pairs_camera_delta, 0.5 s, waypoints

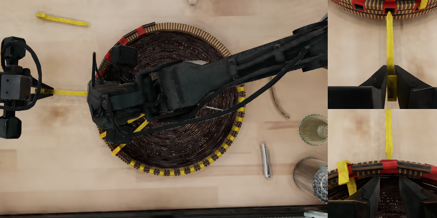R -122 -29 658, -62 -4 79, 7 -100 0, 20. L -240 -36 650, 63 4 78, -6 100 0, 7. Camera 701, 1 0 -100

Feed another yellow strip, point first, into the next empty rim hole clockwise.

R: position x=+0 y=+1 z=+1 rotation rx=-0.1 ry=-0.1 rz=-0.7 grip=+1 | L: position x=+45 y=+3 z=+0 rotation rx=+0.0 ry=+1.2 rz=+1.8 grip=-7
